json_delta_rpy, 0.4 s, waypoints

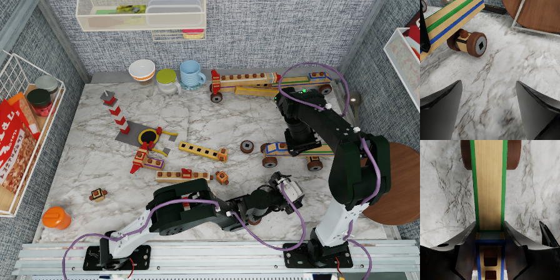R 323 -275 98, 0 -44 -90, -100 0 -1, 32. L 203 -263 60, 49 -87 -1, -86 -49 -13, 69. Camera -117 3 859, 54 1 -84, -1 -100 -2

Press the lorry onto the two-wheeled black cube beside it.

{"right": {"position": {"x": -1.7, "y": -2.4, "z": -1.6}, "rotation": {"roll": -0.4, "pitch": 0.4, "yaw": -0.2}, "grip": 0.00}, "left": {"position": {"x": -0.7, "y": -0.6, "z": -1.0}, "rotation": {"roll": 0.1, "pitch": 0.0, "yaw": -0.3}}}
